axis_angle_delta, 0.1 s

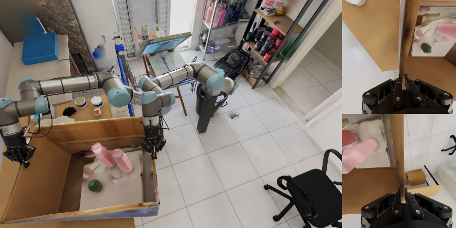R -597 433 397, -64 16 -75, -25 -97 1, 13. L -440 1029 416, -59 13 -80, -21 -98 -1, 11. Camera -933 462 1247, 53 -19 -82, -33 -94 0

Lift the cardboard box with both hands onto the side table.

right position: 0.2 0.5 -0.7; rotation: 0.03 -0.54 -0.84 0.3; gripper: 0.0
left position: -0.3 0.0 -0.5; rotation: -0.60 0.58 0.54 0.4; gripper: 0.0
